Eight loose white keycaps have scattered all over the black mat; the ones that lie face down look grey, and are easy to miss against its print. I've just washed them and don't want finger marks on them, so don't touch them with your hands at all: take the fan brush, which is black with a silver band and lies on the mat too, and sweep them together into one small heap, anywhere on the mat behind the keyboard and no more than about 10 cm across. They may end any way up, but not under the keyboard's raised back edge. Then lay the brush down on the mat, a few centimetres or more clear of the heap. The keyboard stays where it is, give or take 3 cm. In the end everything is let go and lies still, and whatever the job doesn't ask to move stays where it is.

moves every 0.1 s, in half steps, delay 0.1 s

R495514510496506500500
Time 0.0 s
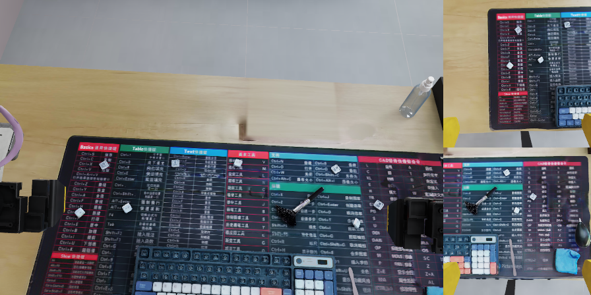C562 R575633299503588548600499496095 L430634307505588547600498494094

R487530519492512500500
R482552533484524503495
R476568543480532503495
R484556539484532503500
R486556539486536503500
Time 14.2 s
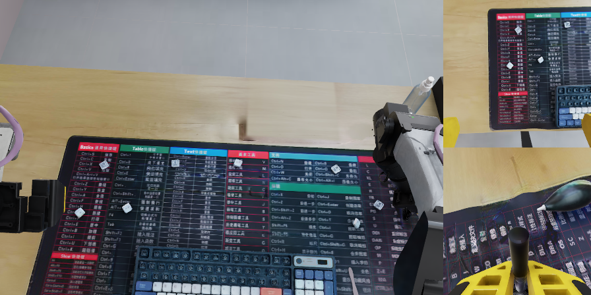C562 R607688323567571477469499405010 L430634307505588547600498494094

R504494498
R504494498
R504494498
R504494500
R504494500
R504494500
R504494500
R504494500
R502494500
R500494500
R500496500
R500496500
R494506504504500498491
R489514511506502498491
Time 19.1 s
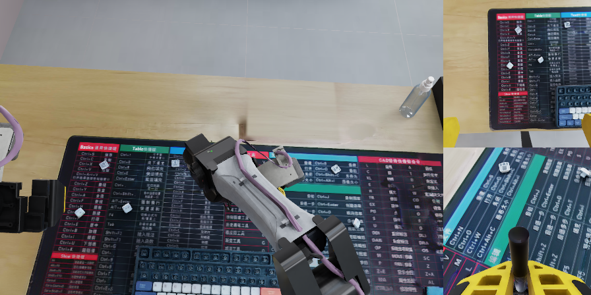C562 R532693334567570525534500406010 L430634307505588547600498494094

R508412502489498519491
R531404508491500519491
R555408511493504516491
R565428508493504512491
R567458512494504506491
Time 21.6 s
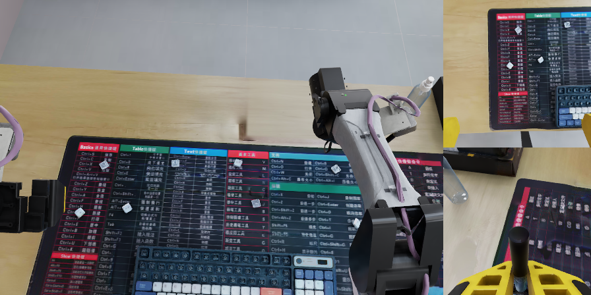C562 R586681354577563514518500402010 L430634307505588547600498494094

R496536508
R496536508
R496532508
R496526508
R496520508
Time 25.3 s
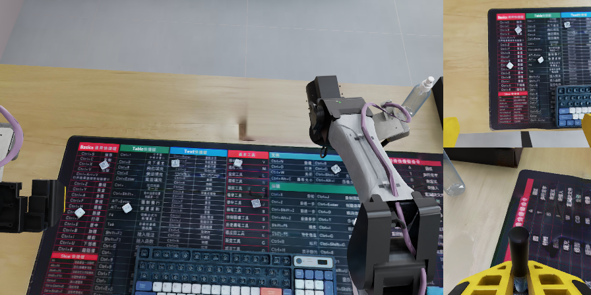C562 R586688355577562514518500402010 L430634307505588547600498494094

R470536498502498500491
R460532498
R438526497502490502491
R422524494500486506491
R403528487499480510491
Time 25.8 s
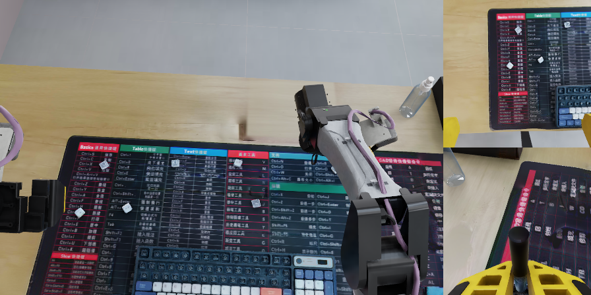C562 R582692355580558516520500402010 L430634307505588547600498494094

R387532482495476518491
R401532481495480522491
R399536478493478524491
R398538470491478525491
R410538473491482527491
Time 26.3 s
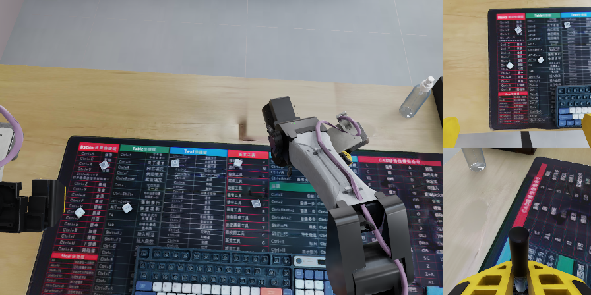C562 R569692353580554526531499405010 L430634307505588547600498494094

R400536467489478525491
R396538464489476525491
R412536465489480525491
R404536461487478525491
R400536460487478525491
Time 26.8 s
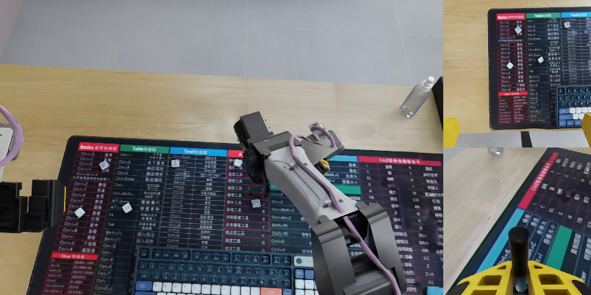C562 R556692349577554535542499409010 L430634307505588547600498494094

R418536463487482525491
R407536457485478525491
R405534451485478523491
R419536456485482523491
R411534449485480523491
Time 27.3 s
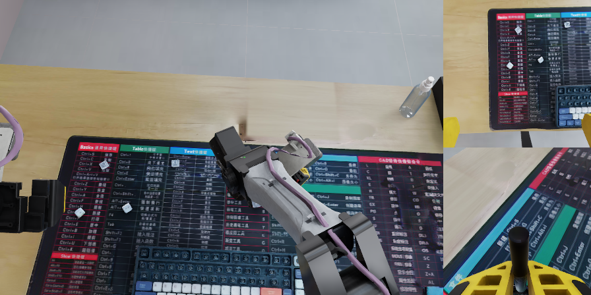C562 R542692344571554544554498416010 L430634307505588547600498494094

R409534443485478523491
R425534450485482523491
R431534452483484521491
R441534455483486521491
R456516462485490519491
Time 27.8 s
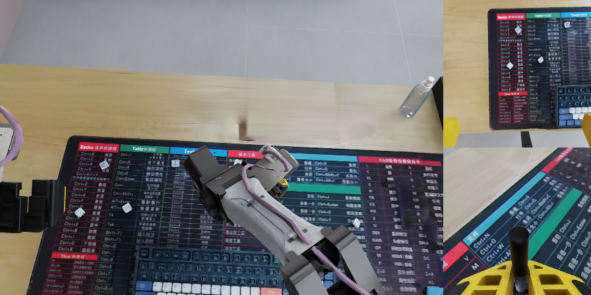C562 R533692339567555551561498421010 L430634307505588547600498494094

R464496468485492517491
R479460477487496515491
R489422485491498515491
R488398503497488512491
R487382523503478510491
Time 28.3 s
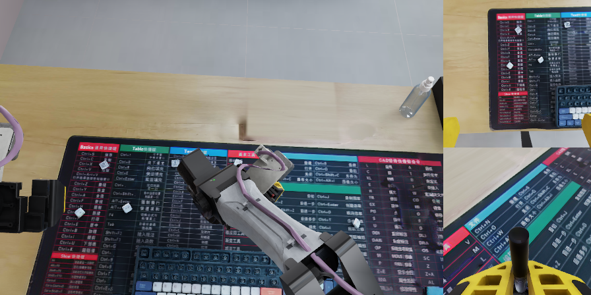C562 R530689337564559549564495423010 L430634307505588547600498494094

R480404539505464510491
R471434554502454508491
R465464562502448508491
R460480566502444508491
R454480569505442510491
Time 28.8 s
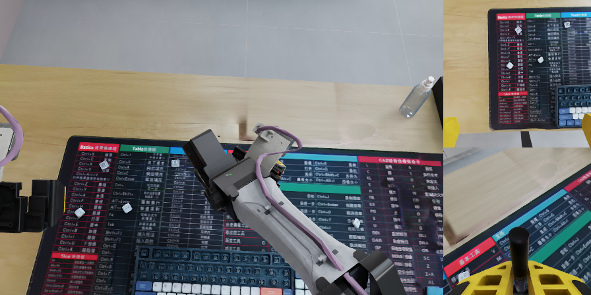C562 R528679344553560560578494438010 L430634307505588547600498494094

R448470575507440514491
R444458577511438515491
R442454577511438515491
R440454573511436515491
R438454574511436515491
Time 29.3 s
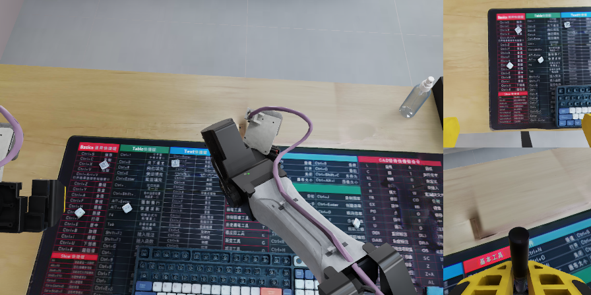C562 R523682356529563572594493468010 L430634307505588547600498494094

R436458572511434513491
R434462574511434513491
R430466576511434513491
R430472576511434513491
R435488562509442514491
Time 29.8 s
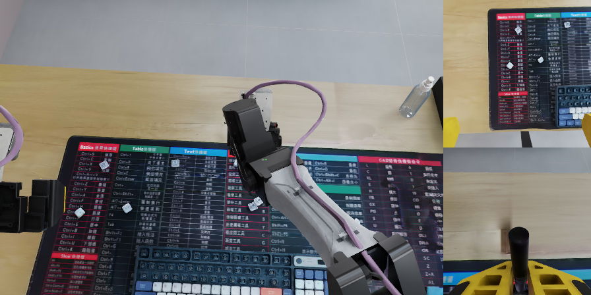C562 R519681366506564576600495496010 L430634307505588547600498494094

R443494547509452514491
R448496537511462511491
R452490531511470513491
R458476530513476513491
R465470528515482513491
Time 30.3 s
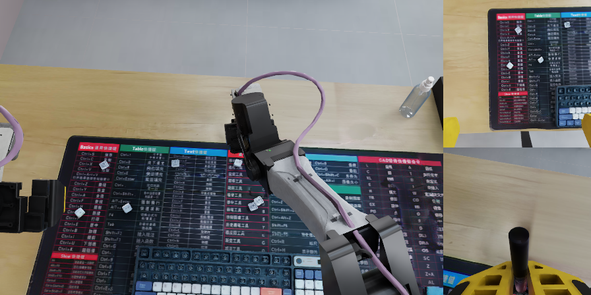C562 R514688371491567573599495516010 L430634307505588547600498494094

R471468526515486513491
R473472524515488513491
R475480521513490513491
R475488519511490513491
R477486515509492512491
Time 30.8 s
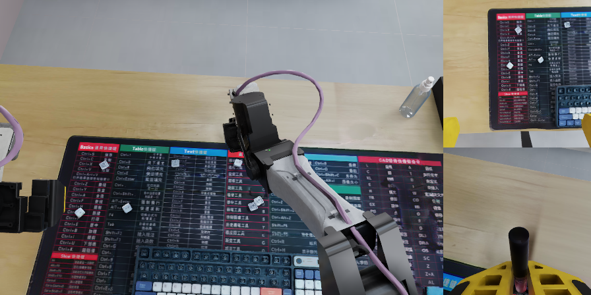C562 R513689373488566574598496519010 L430634307505588547600498494094

R479484513509492512491
R479480513509492512491
R479478513509492512491
R479478513509492512491
R479478513509492512491
R479478513509492512491
R479478513509492512491
R483480511509492510491
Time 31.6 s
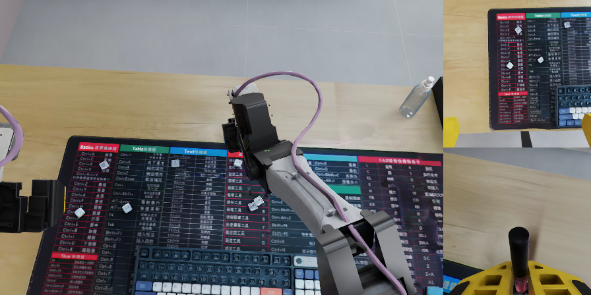C562 R512690373487565575598497520010 L430634307505588547600498494094

R486482509506494508491
R492488506504496506491
R496492504
R496492502
R498494502
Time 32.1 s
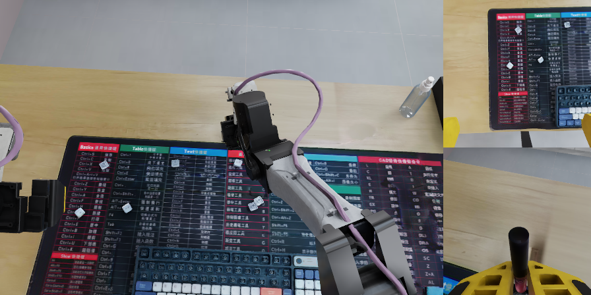C562 R511688374482563576597500523010 L430634307505588547600498494094

R498494502
R498494502
R498494502
R498494502
R498494502
R498494502
R498494502
R498494502
R500494502
R500494502
R500494502
R500494502
R498500500504500500491
R498504498506500502491
R498520492
R501538482
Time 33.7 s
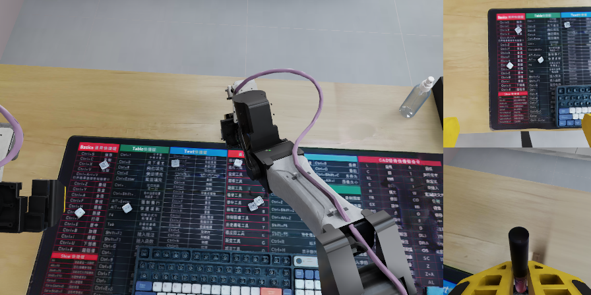C562 R510687375481560578597501523010 L430634307505588547600498494094

R504546462496498498491
R505544448492498496491
R508532429492498496491
R513536405486500495491
R515538413482500493491
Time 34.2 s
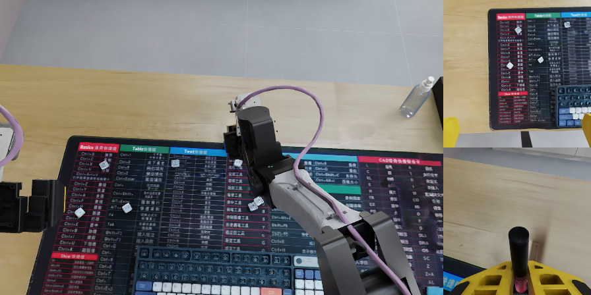C562 R513692369480558579597501523010 L430634307505588547600498494094

R513540405482500493491
R514542397482500493491
R514544399479500491491
R516542395479500491491
R518542393479502491491
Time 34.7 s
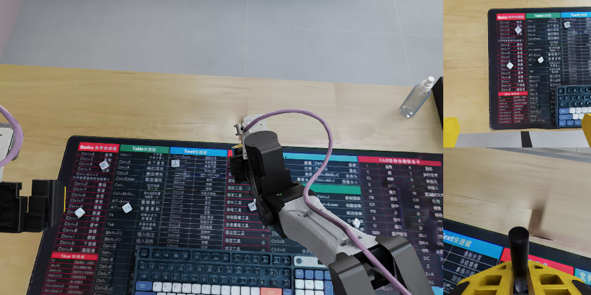C562 R514692357479559578597501525010 L430634307505588547600498494094

R519542403479502491491
R519542413479502491491
R520542421481502491491
R518522433483502491491
R513502447483502491491
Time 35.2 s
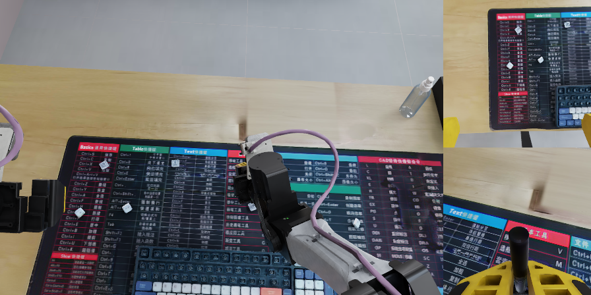C562 R516692347479560577597501525010 L430634307505588547600498494094

R510460465492502492491
R509418475500502496491
R477392491512494501491
R444378505522484505491
R418418505522476505491
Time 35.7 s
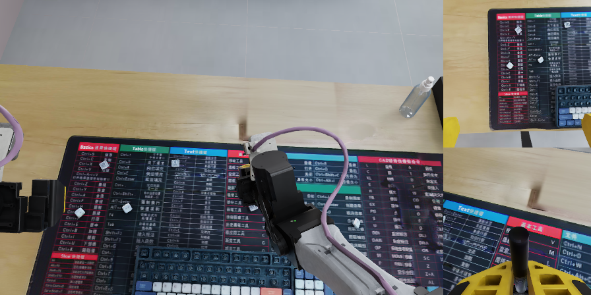C562 R516682344479560577597501526010 L430634307505588547600498494094

R408462499518470503491
R406486497516470503491
R402494505516468507491
R396492510519466509491
R398482512521466511491
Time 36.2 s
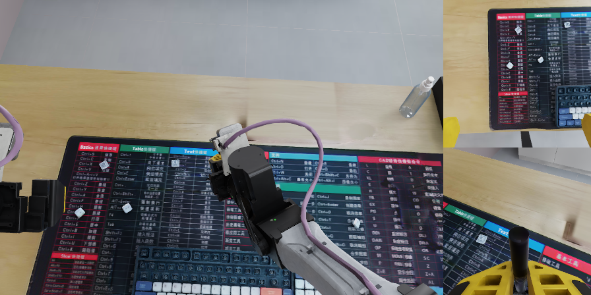C562 R500677346464552578591500541010 L430634307505588547600498494094

R396476512521466511491
R394474512521464513491
R392478510519464513491
R392482510515464511491
R392486508510464507491
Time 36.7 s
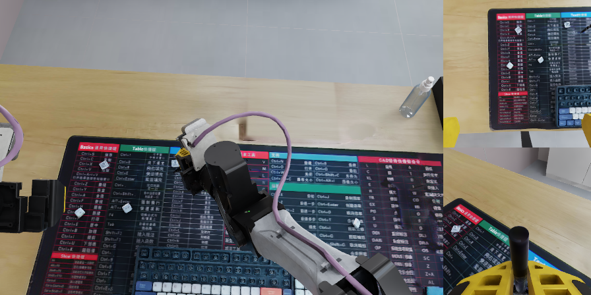C562 R482677350447542574581501558010 L430634307505588547600498494094

R392486508508464506491
R418488501506470504491
R420498496504470504491
R416506497502468504491
R402512501502464504491
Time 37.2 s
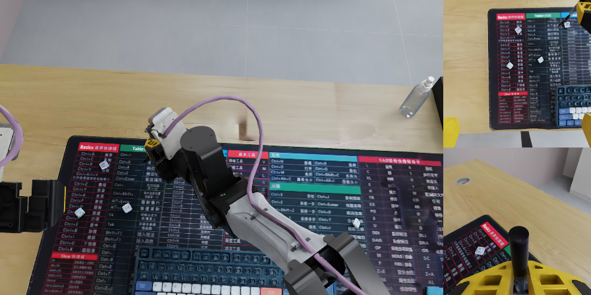C562 R466674354432534565569501572010 L430634307505588547600498494094

R423514490500472502491
R423516486500470502491
R417512489502468506491
R406508499504466508491
R402516497502462508491
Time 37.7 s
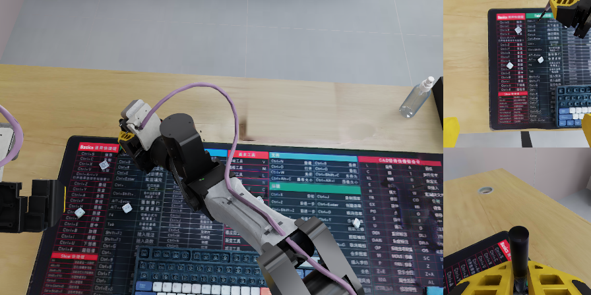C562 R451674358421527554556501583010 L430634307505588547600498494094

R399518494500462506491
R403518491500462506491
R429520484496470502491
R443536479494476496491
R455550480492480492491
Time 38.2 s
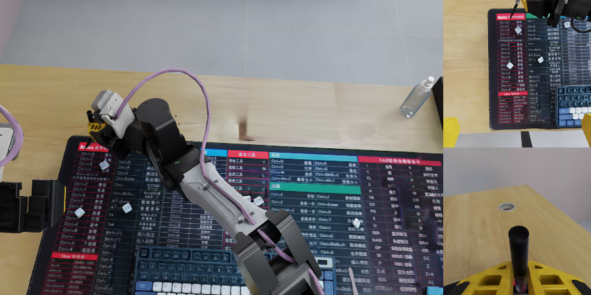C562 R434675362410519538539500592010 L430634307505588547600498494094

R457552484492484492491
R463556484492486492491
R469554480489488491491
R475546479491490490491
R481540479491492490491
